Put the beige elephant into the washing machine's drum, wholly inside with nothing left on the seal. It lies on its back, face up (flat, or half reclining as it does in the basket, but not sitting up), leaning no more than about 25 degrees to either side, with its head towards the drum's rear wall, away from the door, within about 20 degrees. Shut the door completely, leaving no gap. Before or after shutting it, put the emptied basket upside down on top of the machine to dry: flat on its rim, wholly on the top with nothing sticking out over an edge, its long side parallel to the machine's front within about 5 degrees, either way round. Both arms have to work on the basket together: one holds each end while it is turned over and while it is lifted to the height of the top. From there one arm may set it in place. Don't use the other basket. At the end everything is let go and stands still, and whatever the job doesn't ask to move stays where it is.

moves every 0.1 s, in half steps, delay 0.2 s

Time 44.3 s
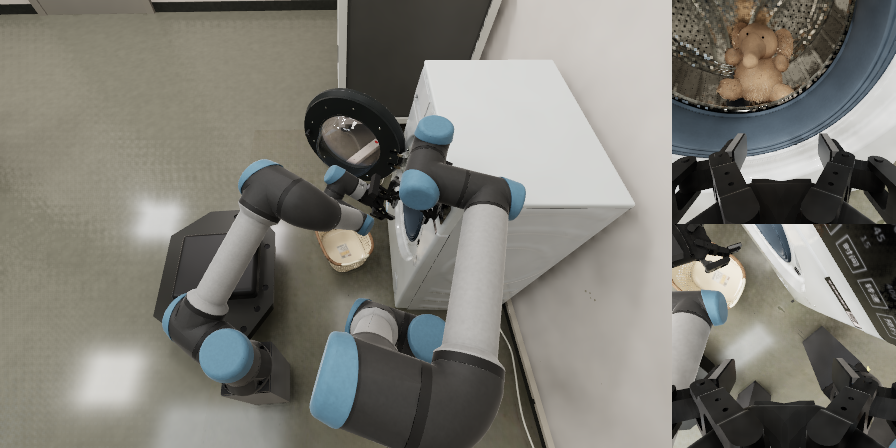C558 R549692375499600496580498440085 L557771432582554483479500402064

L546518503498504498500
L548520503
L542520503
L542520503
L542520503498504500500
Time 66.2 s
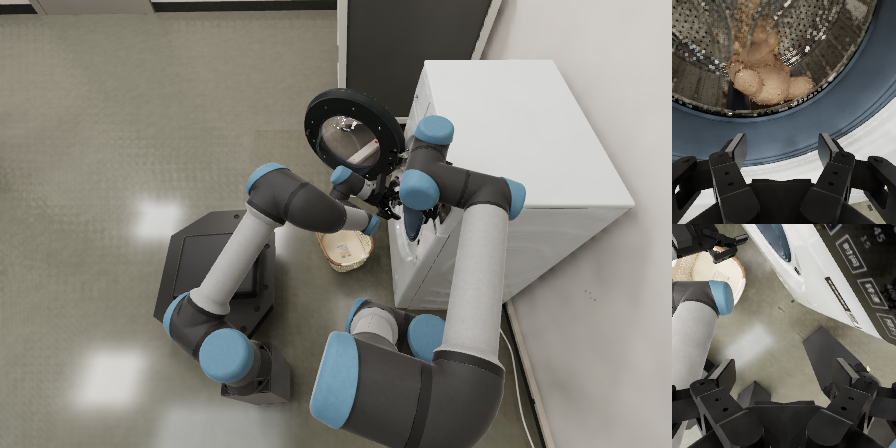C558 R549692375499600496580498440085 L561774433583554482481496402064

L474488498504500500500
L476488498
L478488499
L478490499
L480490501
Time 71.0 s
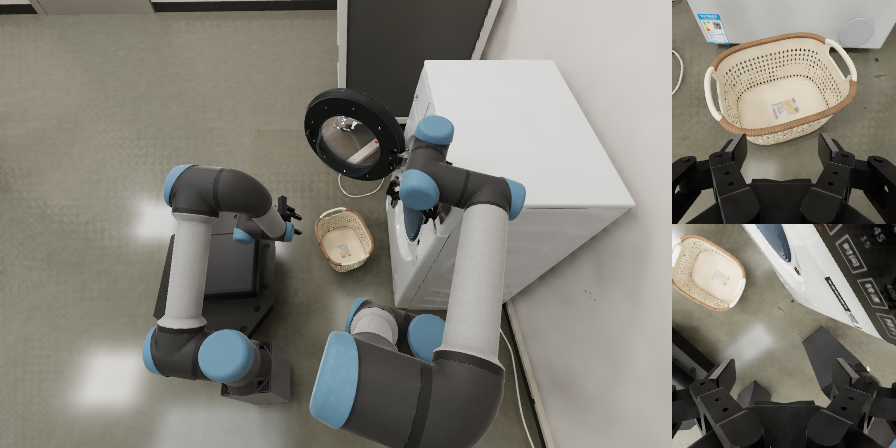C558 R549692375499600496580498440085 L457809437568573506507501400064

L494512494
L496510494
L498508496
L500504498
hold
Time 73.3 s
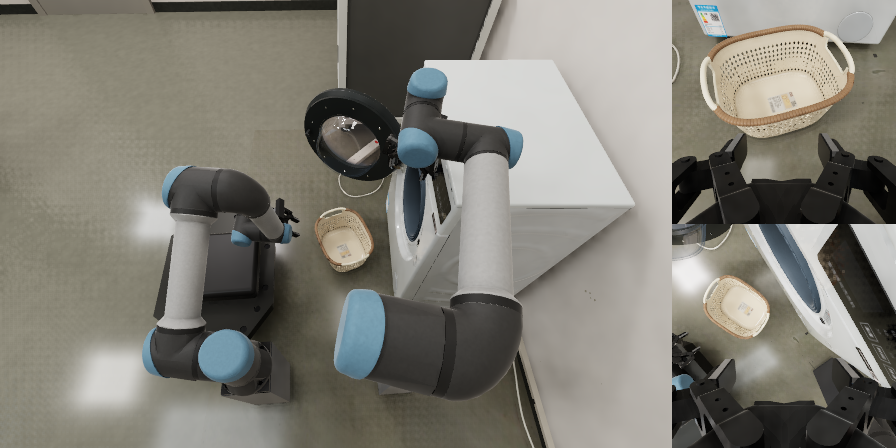C558 R546674408504599511586502448085 L456811436568573505508500400064

R411408727532482494500
R424430679526486496500
R414434679526486498500
R415446657524488498500
R425458629520490499500
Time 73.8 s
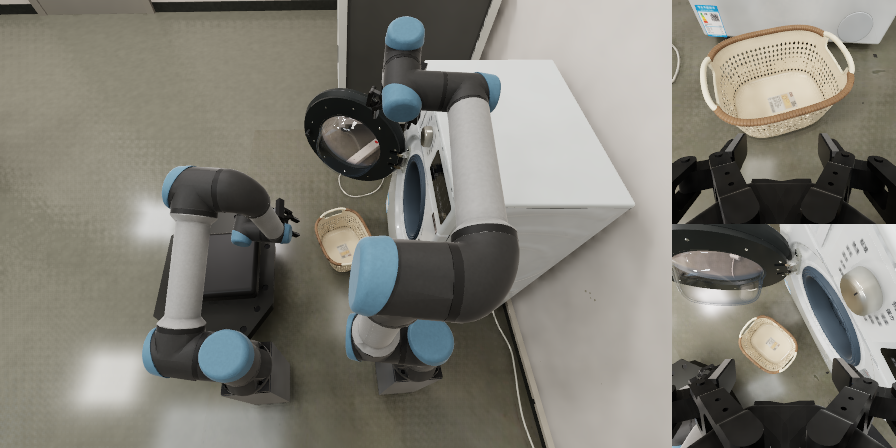C558 R535660439505596527590507457085 L456811436568573505508500400064

R446470591514492499500
R464482556508496501500
R482490531
R491496515
R495498508
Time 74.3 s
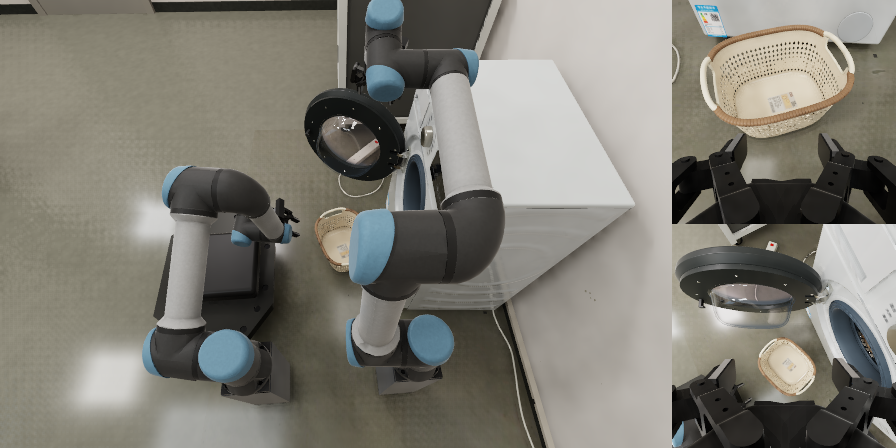C558 R526655454504594534592510461085 L456811436568573505508500400064

R498498506
R498500504
hold
hold
hold
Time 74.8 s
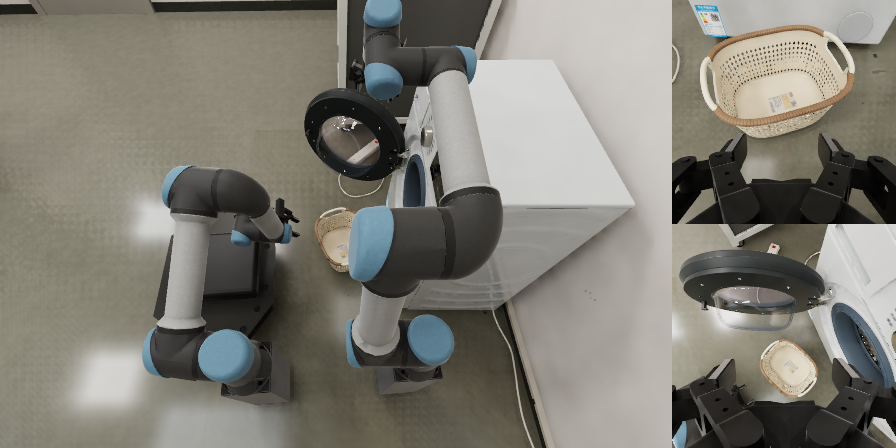C558 R526655456504594535592511461085 L456811436568573505508500400064

R501500512
R501504546502500496500
R501510600507500492500
R501524660509500489500
R500544716513500485500
R495568758515502483500
R496562710513502487500
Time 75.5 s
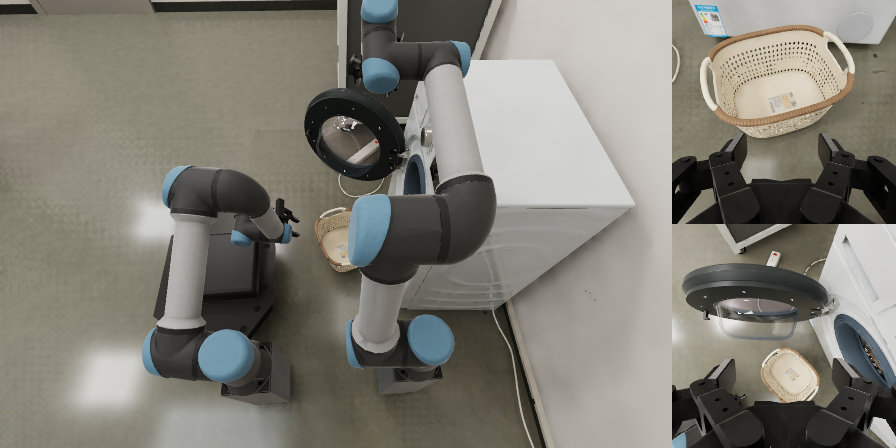C558 R525657469507593537592509462085 L456811436568573505508500400064

R491584722515502485500
R487608728515502485500
R488592678513502487500
R486612683513502485500
R484626675513502485500
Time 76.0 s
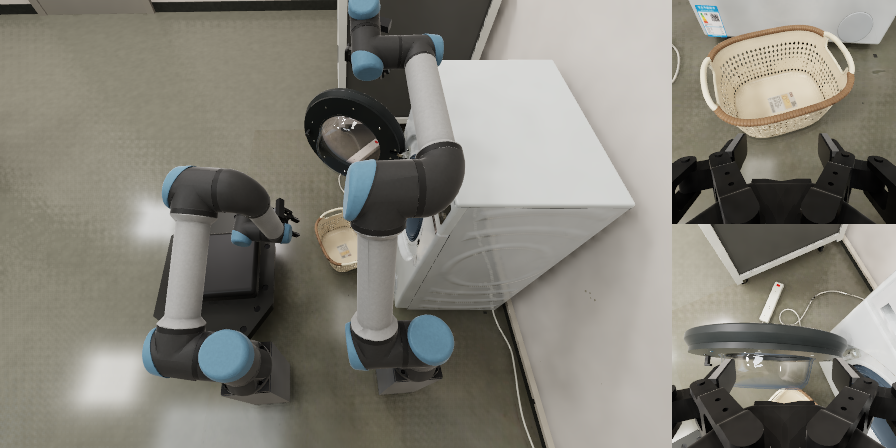C558 R524669505514589544592505461085 L456811436568573505508500400064

R483638669513502485500
R482634647513502487500
R487610611511502491500
R491576572506502494500
R495546540
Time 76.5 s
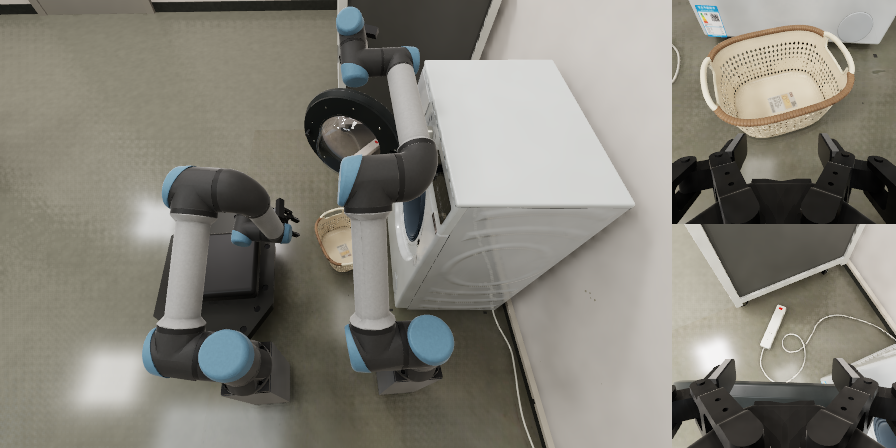C558 R521687529521584550592501461085 L456811436568573505508500400064

R499526520
R499514508
R502506504
R502504502
hold
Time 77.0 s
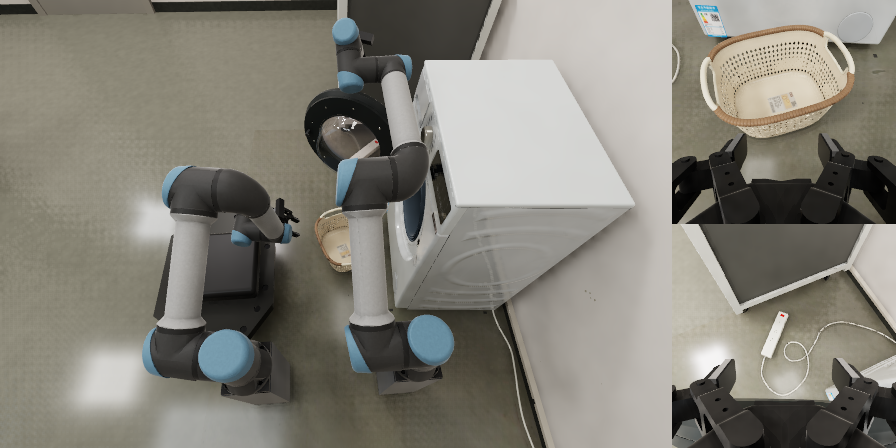C558 R521693534522583551592501460085 L456811436568573505508500400064

hold
hold
hold
hold
R500512500500500500460
R500524500500500500460
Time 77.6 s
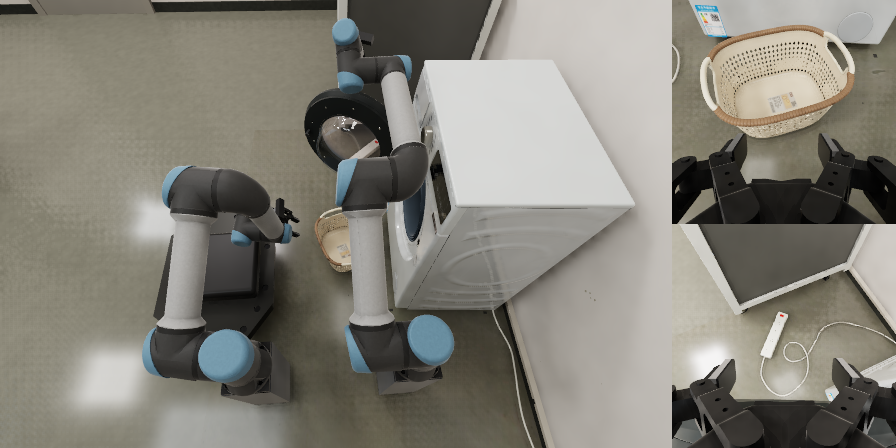C558 R521693534522583551592500460085 L456811436568573505508500400064

R500534500500500500460
R502540500
R502542502500500500460
R502538502500500500460
R502536500502500500460
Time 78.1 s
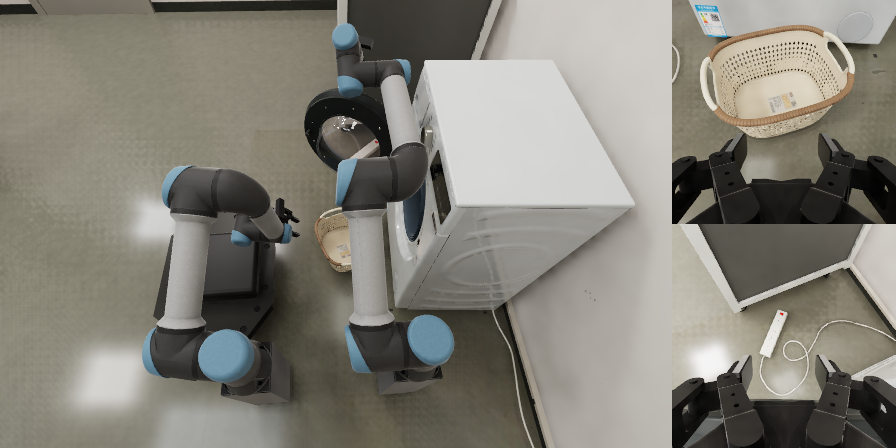C558 R521698535522583551592500460045 L456811436568573505508500400064

R500540498502500500460
R500542496502500500466
R500542496502500500480
R500530496500500500493
R493520487500500498495
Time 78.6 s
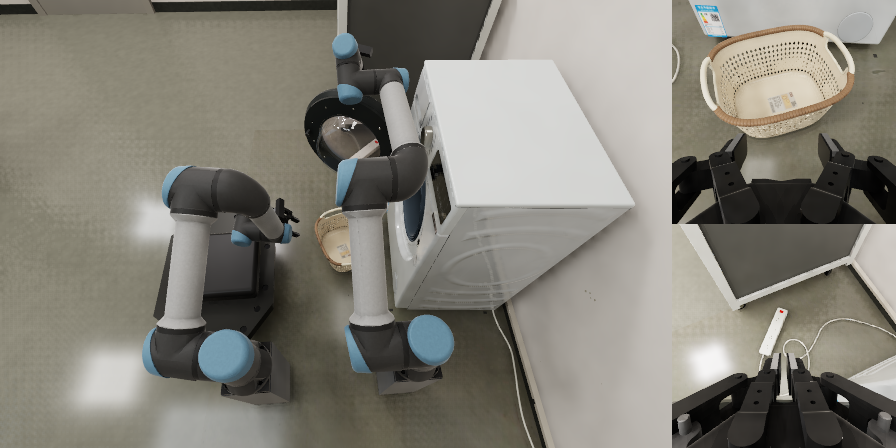C558 R521705535522583551592500460005 L456811436568573505508500400064

R485508479500502498500
R478502470498504498500
R472496466
R468494462498506498499
R467494460498506498499
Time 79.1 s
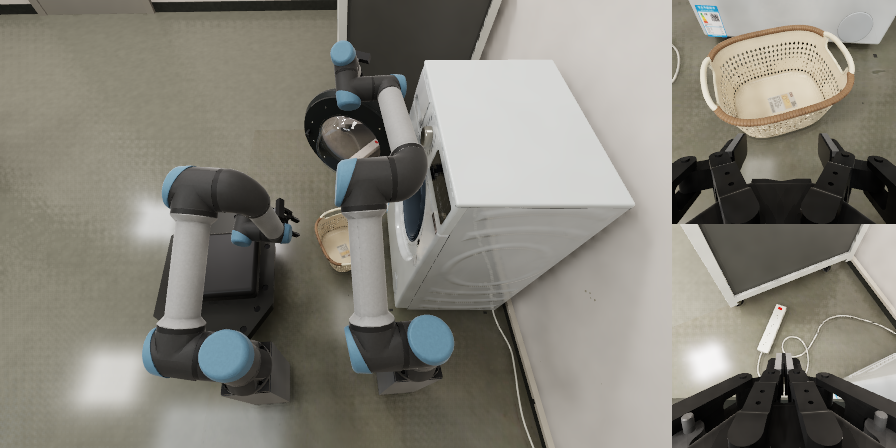C558 R519709532523583550591499459001 L456811436568573505508500400064

R467494460498508498499
R468494462498506498499
R469494460498506498499
R471494458498506498499
R471494456496506498499
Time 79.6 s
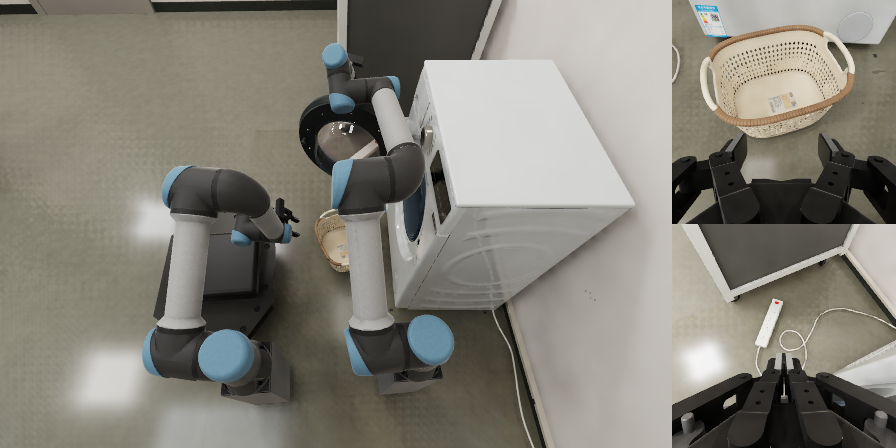C558 R515709527526584548590497456001 L456811436568573505508500400064

R471494454496508498499
R473494454496508498499
R473494454496508498499
R473496454496508500499
R473496456498506500499
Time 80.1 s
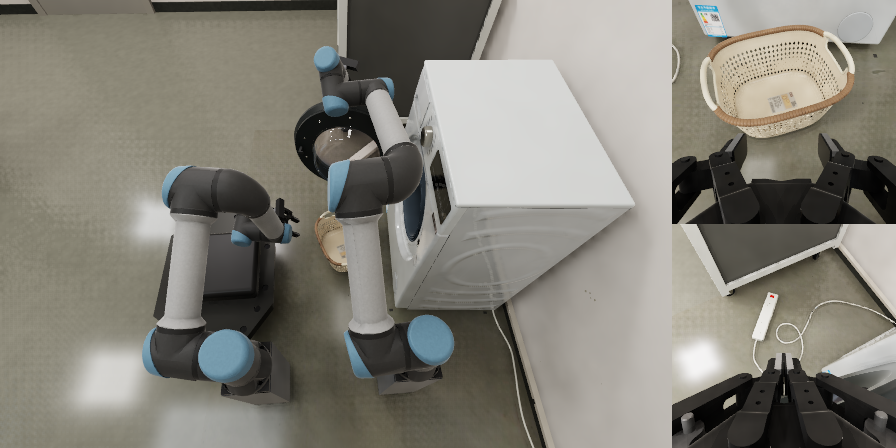C558 R511709520529584545588495453001 L456811436568573505508500400064

R475496454498506500499
R477494454498506498499
R477494452496506498499
R479494453496508498499
R479494451496508498499
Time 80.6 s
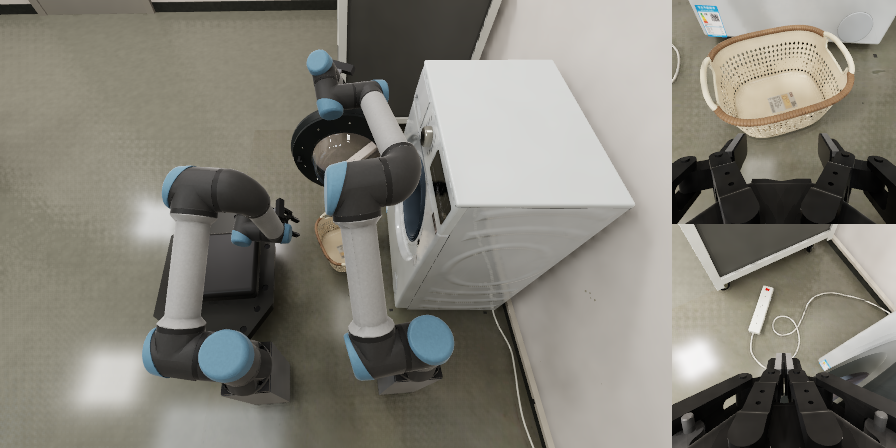C558 R507710514531585543586494450001 L456811436568573505508500400064

R479494451496508498499
R479494451496508498499
R481494453496506500499
R483494451498506500499
R485494451498506500499
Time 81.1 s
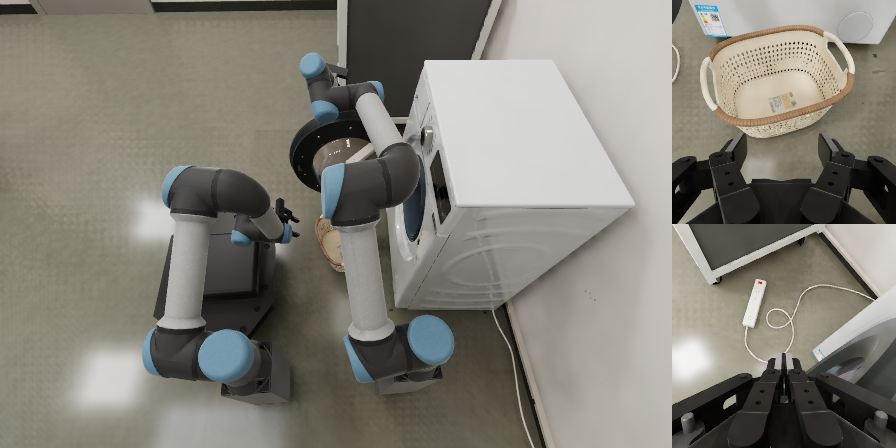C558 R504710507534586539584491446001 L456811436568573505508500400064

R485496449498506498499
R487496449498506498499
R488496447496506498499
R488496447496508498499
R488496447496508498499
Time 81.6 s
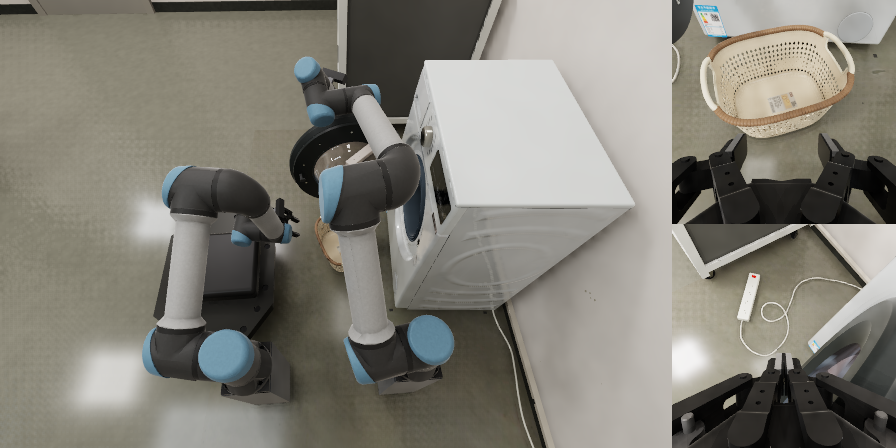C558 R502710500536586537582490444001 L456811436568573505508500400064

R489494449498508498499
R491496449498506498499
R493496449498506498499
R495496448498506498499
R495496448498506498499
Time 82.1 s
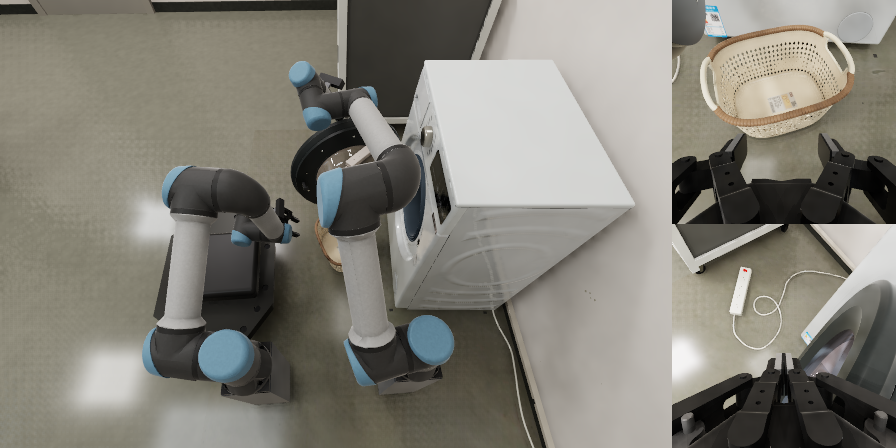C558 R501710493538586534580488441001 L456811436568573505508500400064

R497496448498506498499
R498496446498506498499
R498496446498506498499
R497496448498506498499
R499496448498506498499
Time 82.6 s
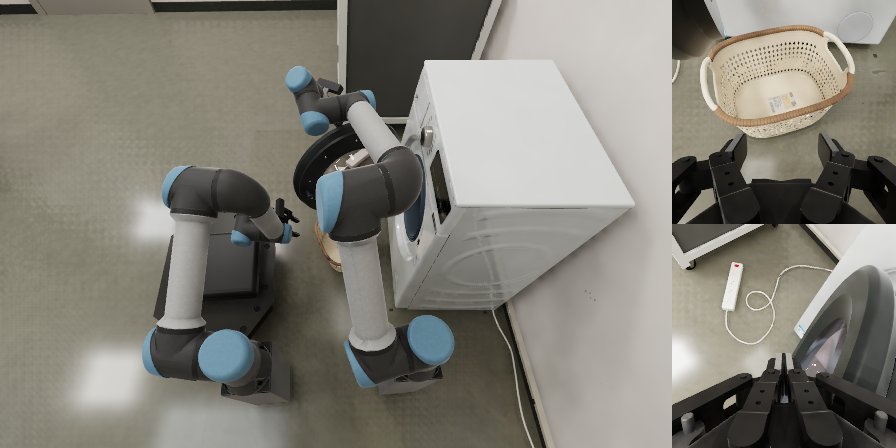C558 R500711485540586531578486439001 L456811436568573505508500400064

R501498448498506496499
R503498448498506496499
R503498448498506496499
R505498448498506496499
R506498446496506496499
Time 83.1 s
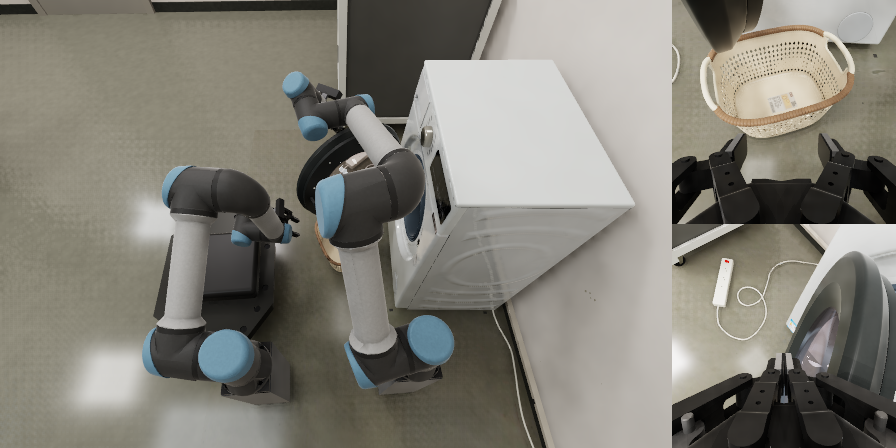C558 R501711478543585529575484436001 L456811436568573505508500400064

R506498446496506498499
R505498448498506498499
R505498448498506498499
R507498448498506496499
R509500449498506496499
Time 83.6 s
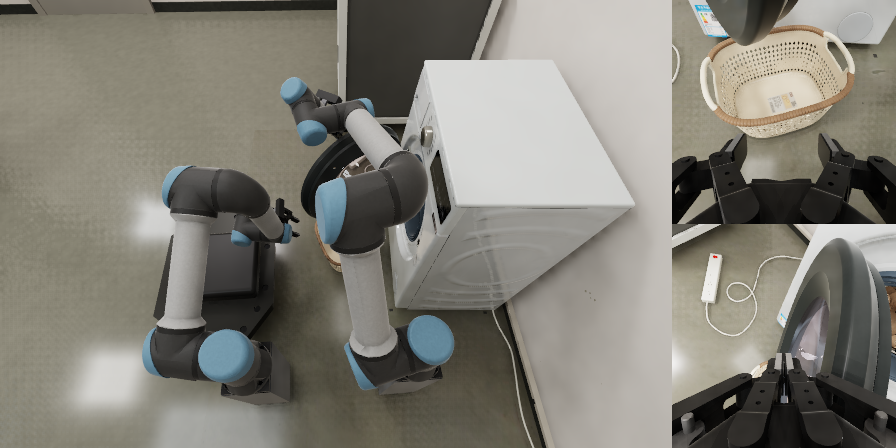C558 R501711471545585526573481434001 L456811436568573505508500400064

R509500449498506496499
R511500449498506496499
R511500449498506496499
R512500447498506496499
R511500449498506496499
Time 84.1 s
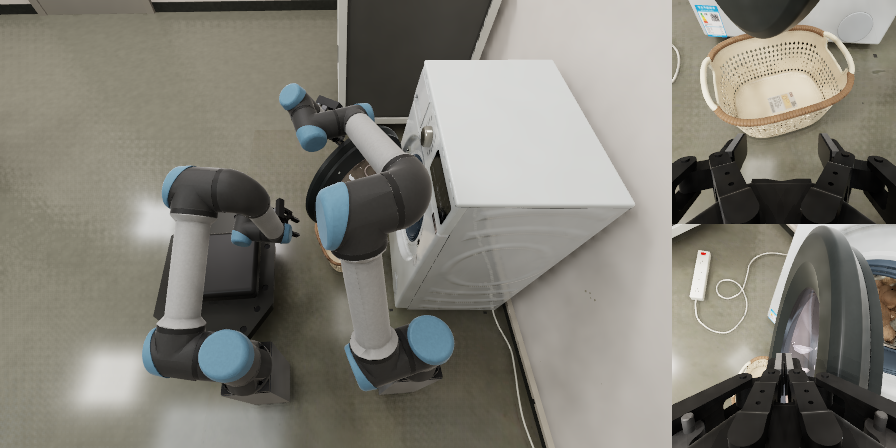C558 R503712463548584524571479432001 L456811436568573505508500400064

R511500449500506496499
R511502449500506496499
R511502449500506496499
R511502449500506496499
R511502449498506496499
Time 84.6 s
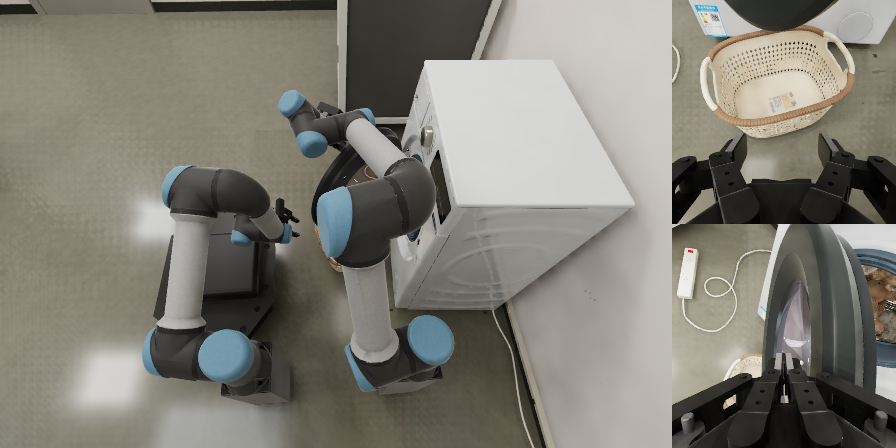C558 R505713456551583522568477430001 L456811436568573505508500400064

R511502449498506496499
R511504449498504496499
R511504451498504496499
R511504451500504496499
R513504451500504496499
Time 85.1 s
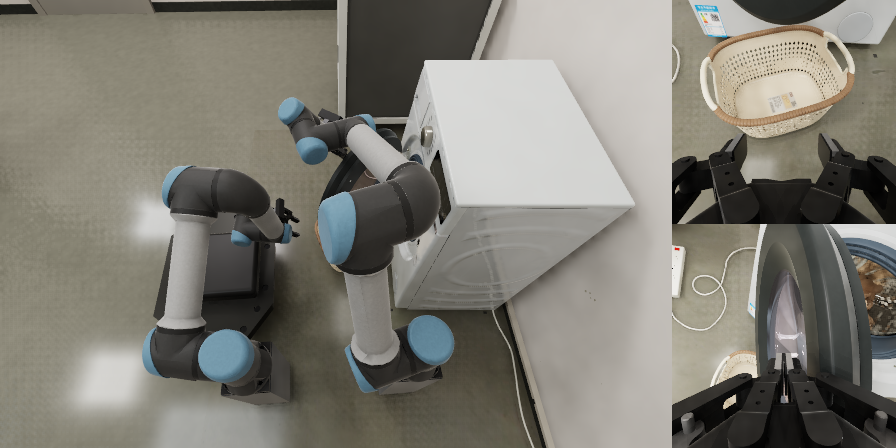C558 R506714449553582519565475429001 L456811436568573505508500400064

R513506451500506496499
R515506451500506494499
R515506451500506494499
R515506449500506494499
R515506449500504494499
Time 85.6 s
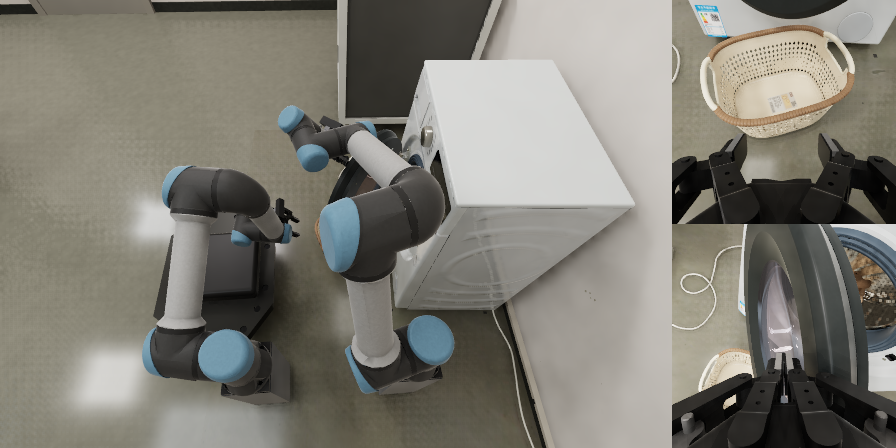C558 R508715442556581518563473427001 L456811436568573505508500400064

R513506451498504496499
R515508451498504494499
R517508453498504494499
R519508453498504494499
R521510453500504494499
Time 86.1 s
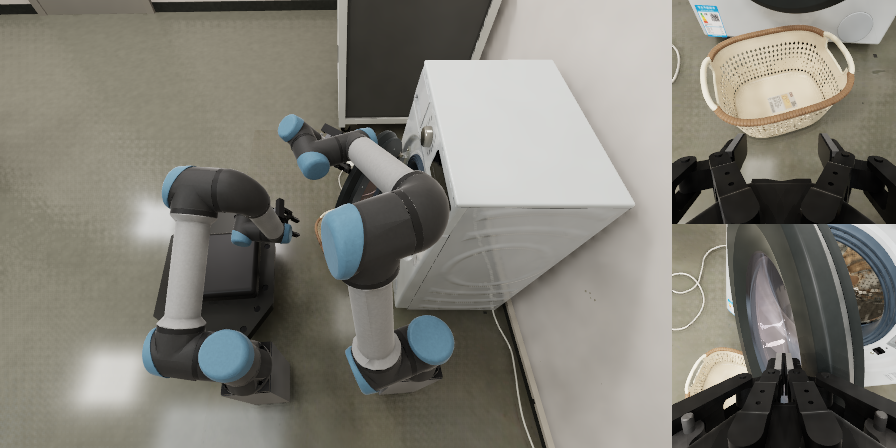C558 R510717435559579516560470426001 L456811436568573505508500400064

R521510453500506494499
R521510453500506494499
R521510453500506494499
R519508453500504494499
R519510455498504494499
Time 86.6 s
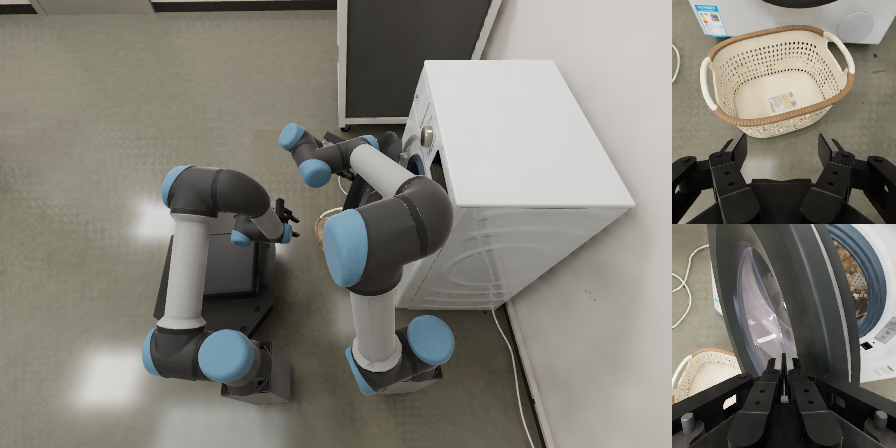C558 R514719429562577514557468424001 L456811436568573505508500400064

R521512455499504492499
R521514455499504492499
R521516455499504490499
R521518455499504490499
R521518455499504490499
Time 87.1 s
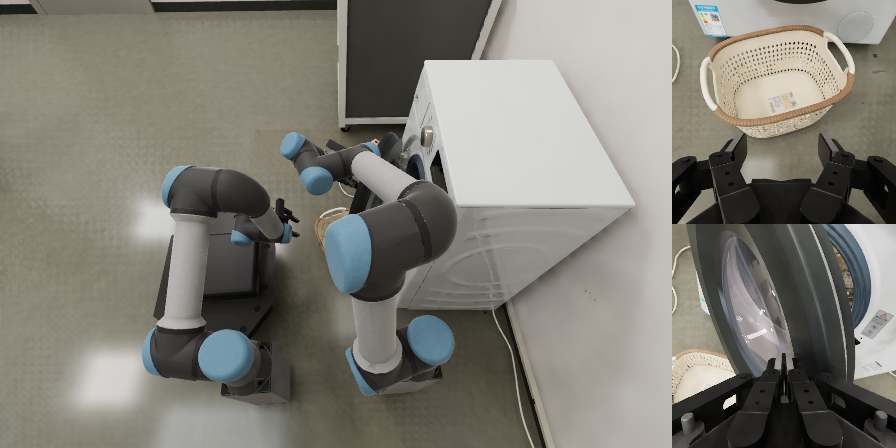C558 R517721422565575512554465423001 L456811436568573505508500400064

R521518455499504490499
R521516457499504492499
R523516457499504492499
R527514460499504492499
R529514460499504492499
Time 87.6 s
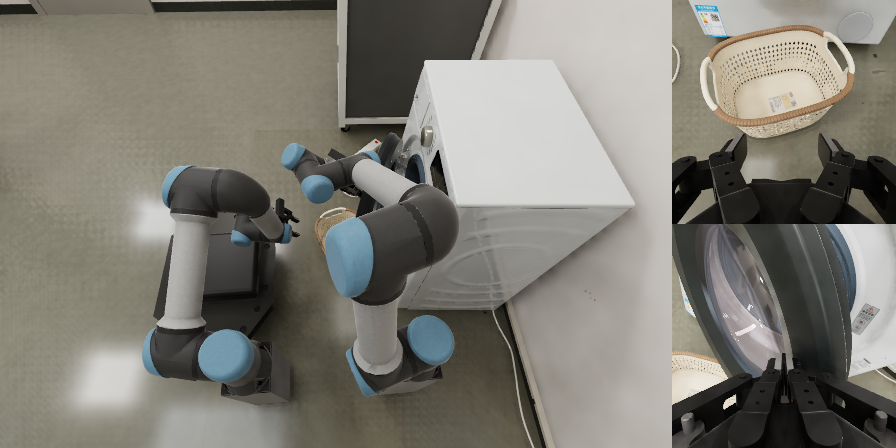C558 R520724416569572510550462423001 L456811436568573505508500400064

R531514462501504492499
R531514462501504492499
R533516462501504492499
R533516462499504492499
R530514464499504492499
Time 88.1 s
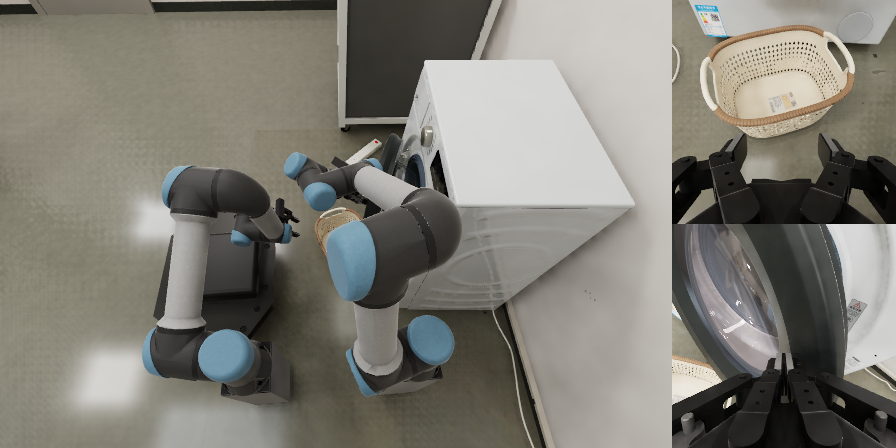C558 R524726411572569508547459422001 L456811436568573505508500400064

R534510468498504494499
R540506473
R544504475
R546502477
R547500479
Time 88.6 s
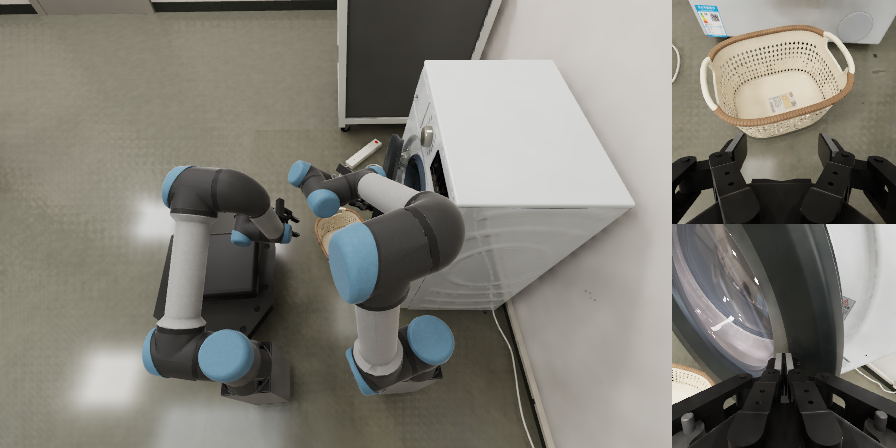C558 R529728406575566506544456422001 L456811436568573505508500400064

R547500479
R547500481
R545500481
R535498484
R533498486
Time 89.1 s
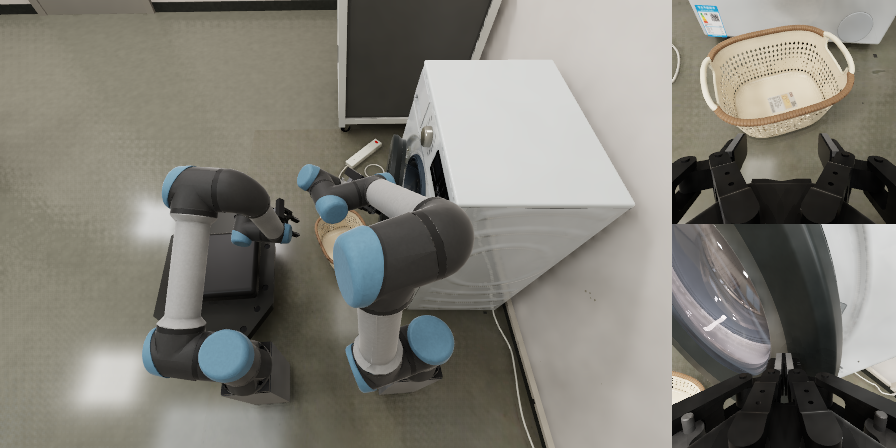C558 R536729403575566505544456422001 L456811436568573505508500400064

R531498488
R531498490
R525498492
R523498491
R522498493
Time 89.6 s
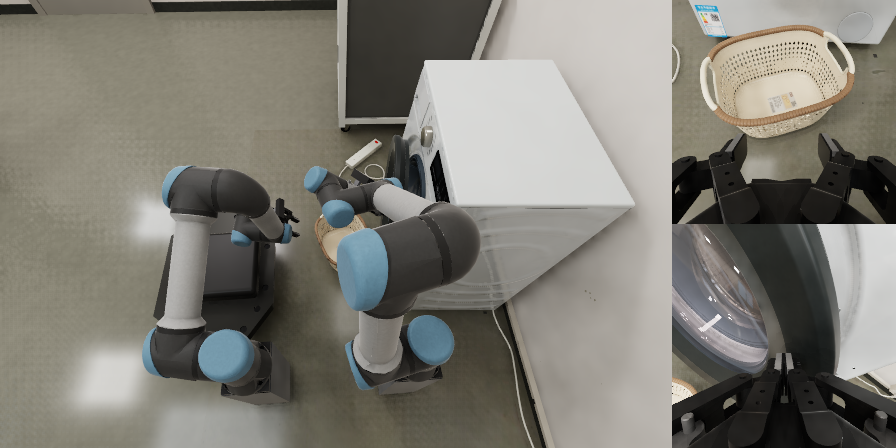C558 R540729402575566505544456422001 L456811436568573505508500400064

R522498493
R518498493
R518498493
R520498493
R522498493
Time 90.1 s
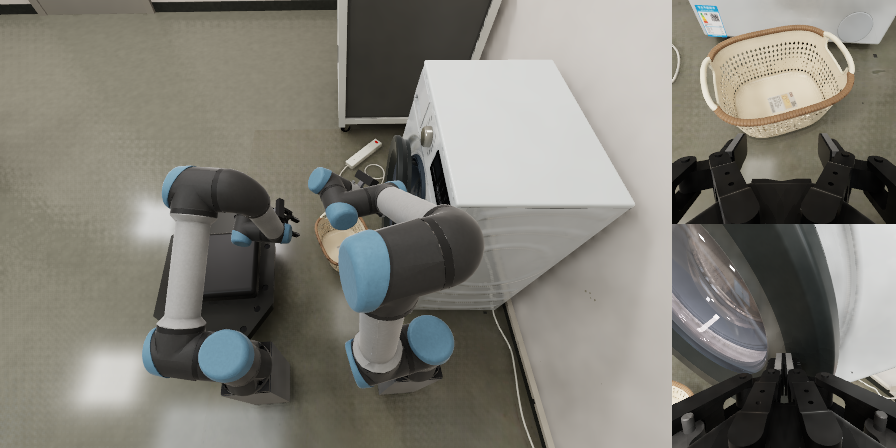C558 R542729401575566506545457422001 L456811436568573505508500400064

R522498493
R522498493
R522498493
R522498493
R522498493
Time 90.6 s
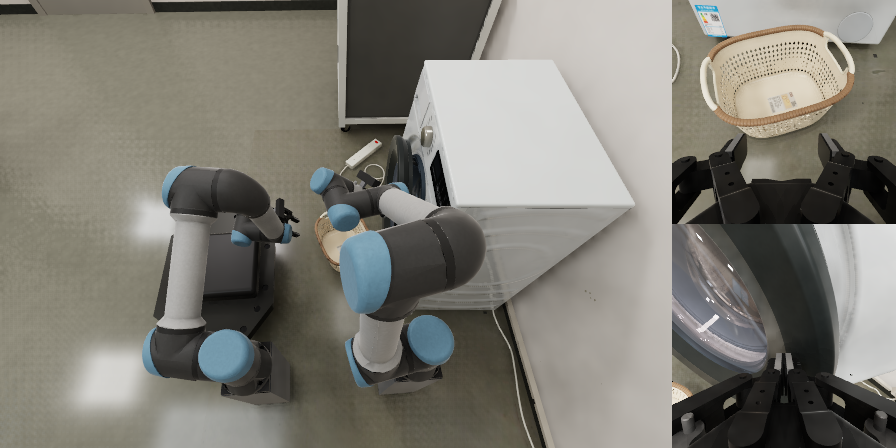C558 R544729401574566506545457422001 L456811436568573505508500400064

R520498493
R520498493
R518498493
R516498493
R515498493
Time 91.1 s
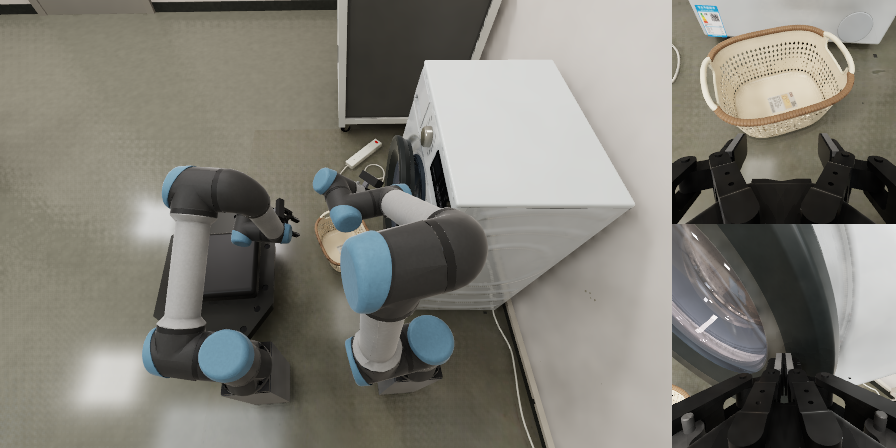C558 R546729401575566506545457422001 L456811436568573505508500400064

R514498495
R512498495
R512498495
R512498495
R510498497
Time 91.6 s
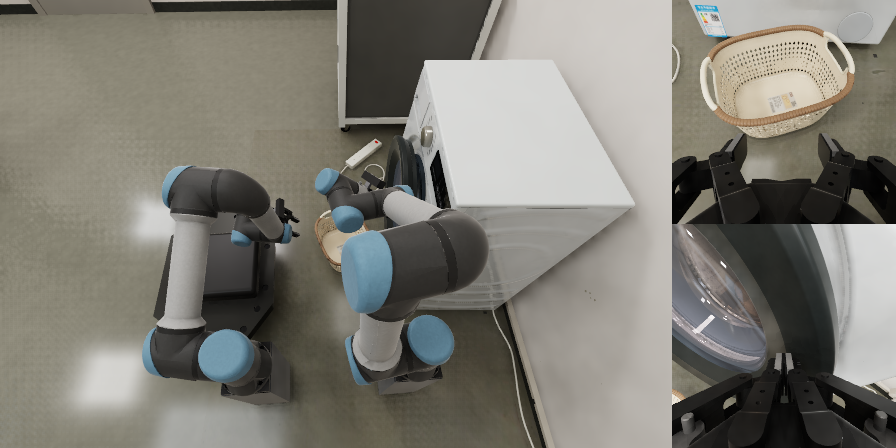C558 R547729400575566506544456422001 L456811436568573505508500400064

R508498497
R506498496
R504498496
R504498498
hold
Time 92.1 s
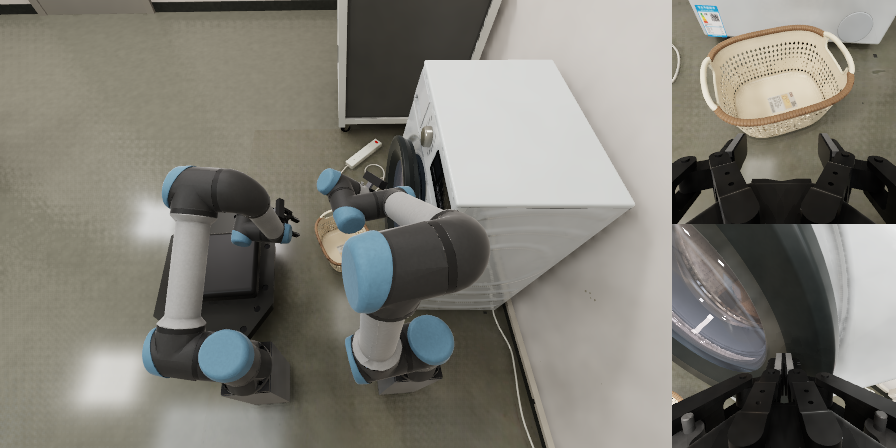C558 R549729400575566506544456422001 L456811436568573505508500400064

hold
hold
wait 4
R490500495500498500540
R483500489500494502540
R477500486502492502540
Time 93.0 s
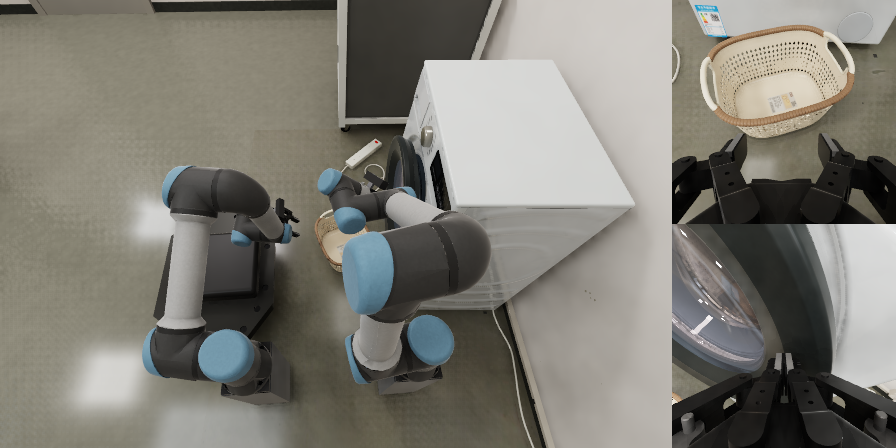C558 R549728400575566506544457421001 L456811436568573505508500400064

R473502484502490504540
R473502484502490504540
R475502484500492504526
R477502484500492504514
R479502487500494504514
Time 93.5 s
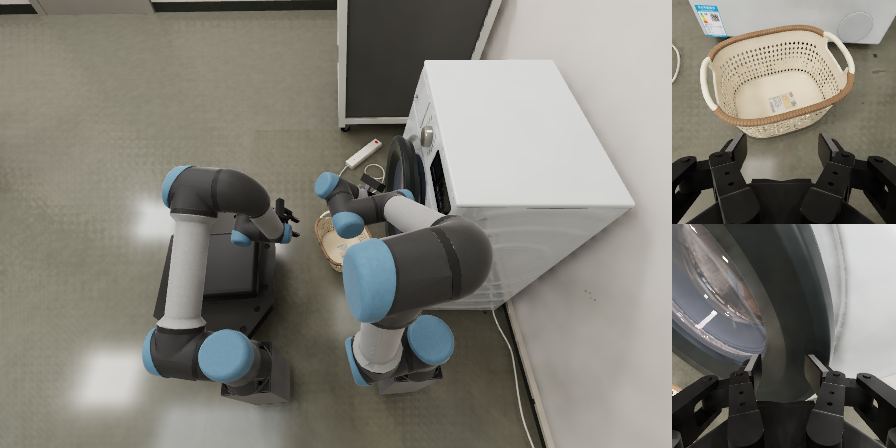C558 R546728398574567509548458423041 L456811436568573505508500400064

R481502487500494504500
R481500489500494504500
R483500491500494504500
R485500491500494504500
R484502493
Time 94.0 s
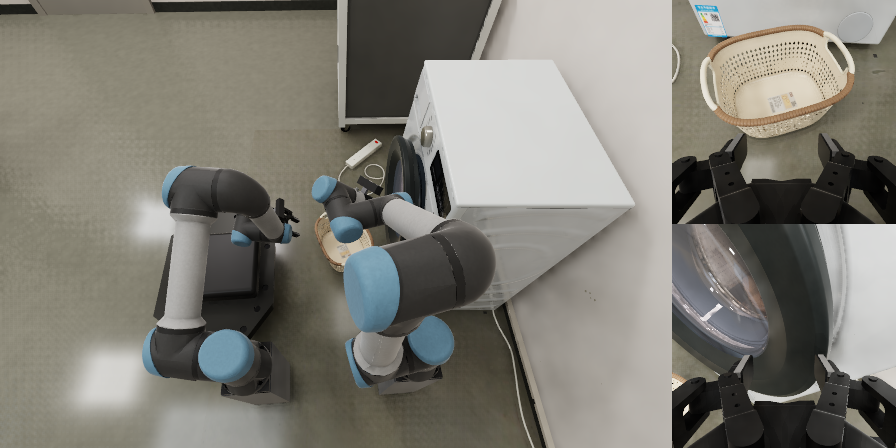C558 R543728396572568512551459425055 L456811436568573505508500400064

R486502493
R488502493
R488502493500496502500
R490502493
R490502493
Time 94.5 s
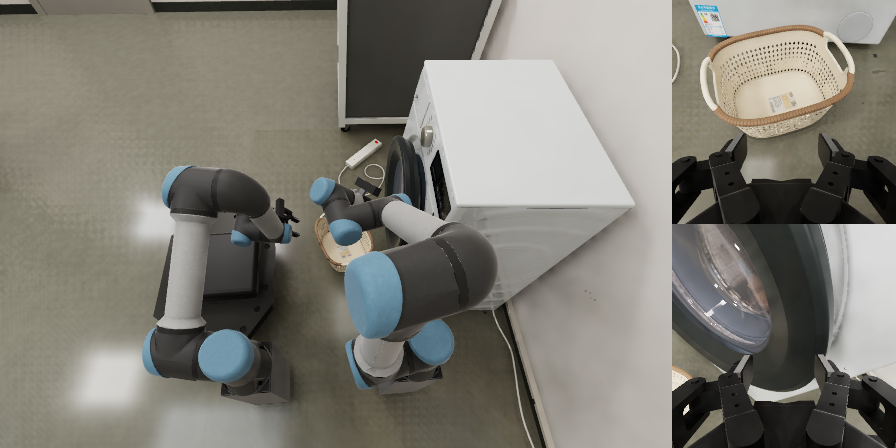C558 R541728395571569513553459426055 L456811436568573505508500400064

R490502495
R490500495500496502500
R490500495
R490500495
R490502495
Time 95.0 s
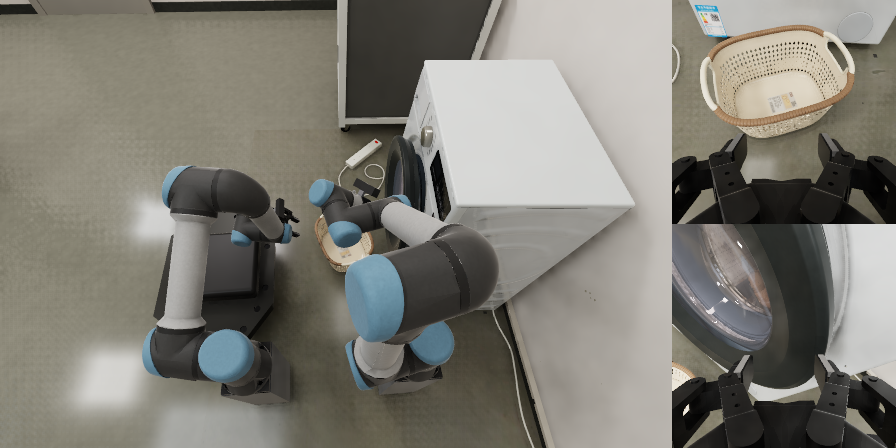C558 R540728394571569514554460426055 L456811436568573505508500400064

R490502493500496502500
R490502493
R492502495
R494502498
R494502498
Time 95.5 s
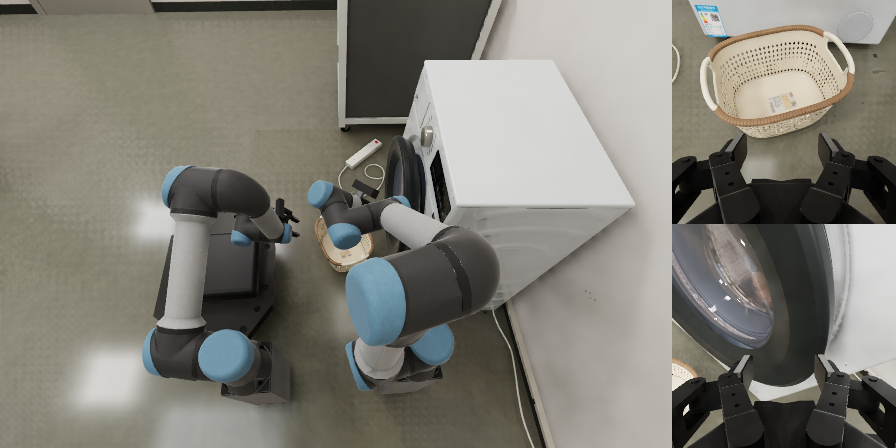C558 R539729393570570515556460427055 L456811436568573505508500400064

R496500498
R496500498
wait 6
R498508506502502502500
R489526515504502504500
R476558532507506509500
R463594550513508513500
